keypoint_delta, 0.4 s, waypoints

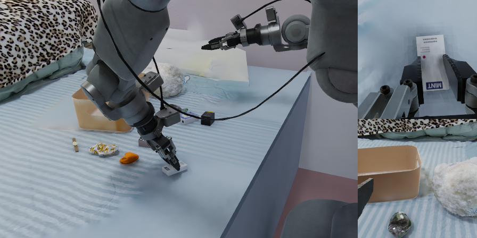R 87 270 1258, -93 25 28, 29 1 96, 100. L -14 478 822, 40 87 28, 58 -1 -82, 22. Camera 499, 0 39 92, 100 0 0

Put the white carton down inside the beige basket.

L461413517457500559471499510
